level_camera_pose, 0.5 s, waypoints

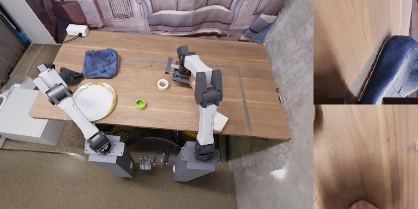R 213 859 651, 3 95 31, 23 -31 92, 74. L -450 870 663, 47 51 73, 24 -86 45, 9. Camera 897, 2 88 47, 100 -2 0
R553715413503595531523469592074 L387718416547551573524414545009

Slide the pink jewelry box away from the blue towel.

L386716416545553572527415546000
